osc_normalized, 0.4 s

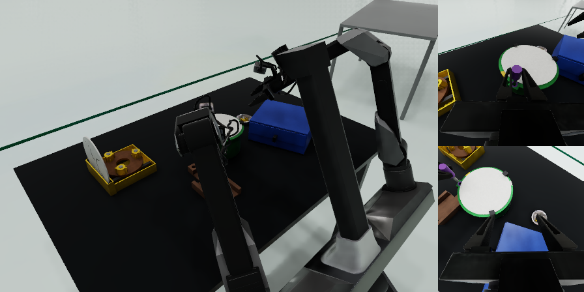R 462 -168 175, 61 49 -62, 64 -77 2, 79. L 451 58 147, 77 -57 -26, -59 -80 0, 18. Camera -218 593 694, 61 -53 -59, -66 -75 0

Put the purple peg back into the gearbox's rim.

[-0.001, -0.002, 0.002, 0.000, 0.000, 0.000, -0.70, -0.010, 0.019, -0.053, -0.006, 0.013, 0.015, 1.00]
